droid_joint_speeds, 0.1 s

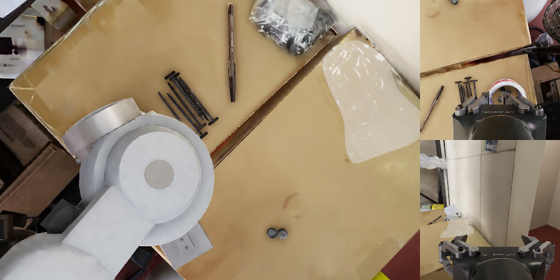R joints -105 57 71 134 42 -33 -22, 420 -342 180, 93 26 -28, 27 -96 1, 102. L joints 133 59 -80 -79 -20 -19 70, 550 180 93, 0 -1 -100, -52 86 0, 22. Camera 593 151 720, -3 -7 -100, 2 -100 7

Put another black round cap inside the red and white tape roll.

[0.00, 0.00, 0.00, 0.00, 0.00, 0.00, 0.00, 0.00, -0.27, 0.21, 0.16, -0.30, -0.49, 0.87, -0.05, 0.78]
